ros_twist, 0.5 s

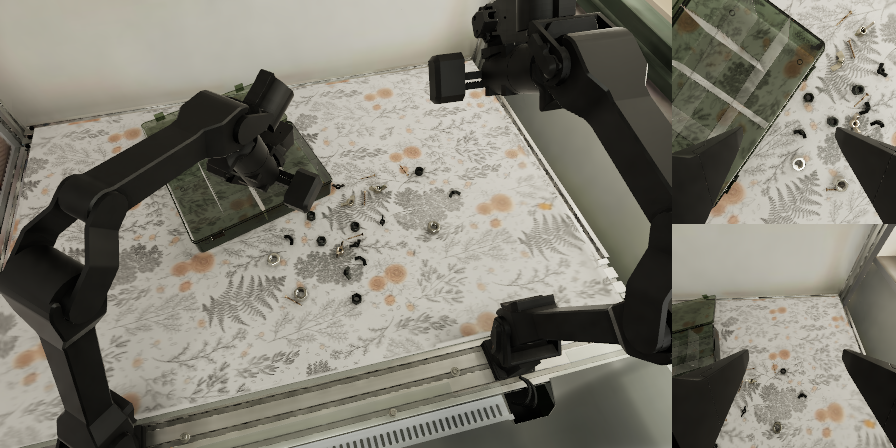R 353 -315 295, 76 -2 -65, -3 -100 -1, 86. L 342 12 120, 24 -19 -95, -63 -78 0, 86. Camera -119 7 716, 52 -12 -84, -23 -97 0

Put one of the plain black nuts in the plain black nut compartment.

right_twist: {linear: {x: 0.000, y: 0.000, z: -0.001}, angular: {x: 0.00, y: 0.00, z: 0.00}}
right_gripper: {position: 0.086}
left_twist: {linear: {x: -0.096, y: -0.109, z: -0.098}, angular: {x: 0.18, y: 0.17, z: -0.30}}
left_gripper: {position: 0.086}
